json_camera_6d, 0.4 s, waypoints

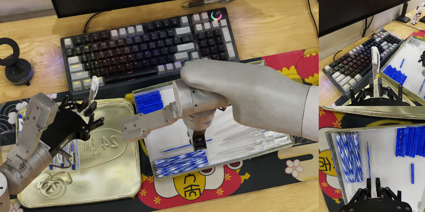R 70 63 1073, 0 33 94, -23 -92 32, 9. L -137 -1 1001, 55 -60 58, 82 52 -25, 8. Camera 1075, 0 -33 -94
{"right": {"position": [0.070, 0.063, 1.073], "rotation": [-0.973, 0.218, -0.079, -0.232, -0.917, 0.325], "gripper": 0.009}, "left": {"position": [-0.137, -0.001, 1.001], "rotation": [0.150, -0.610, -0.778, 0.819, 0.518, -0.247], "gripper": 0.008}}

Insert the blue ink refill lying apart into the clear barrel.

{"right": {"position": [0.073, 0.081, 1.106], "rotation": [-0.970, 0.226, -0.085, -0.241, -0.916, 0.322], "gripper": 0.009}, "left": {"position": [-0.137, -0.001, 1.001], "rotation": [0.151, -0.610, -0.778, 0.819, 0.518, -0.247], "gripper": 0.000}}
